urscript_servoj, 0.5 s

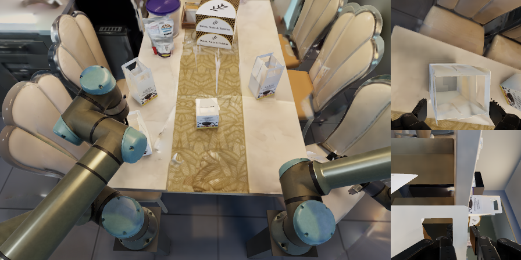R joints 1 -41 112 -73 -42 -88, 338 -550 -33, 73 68 0, 1 0 100, 27. L joints 64 -129 131 -104 -80 50, 325 331 242, 26 8 -96, 93 26 27, 87. Camera -146 49 942, 53 3 -85, 3 -100 -2
servoj([0.0174, -0.7098, 1.9541, -1.2657, -0.7337, -1.5436]) # right
rq_move(178) # right
servoj([1.1165, -2.2552, 2.2854, -1.8117, -1.3971, 0.8733]) # left
rq_move(3) # left

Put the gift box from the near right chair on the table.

servoj([-0.0212, -0.6907, 1.9269, -1.0989, -0.6947, -1.6675]) # right
rq_move(179) # right
rq_move(1) # left
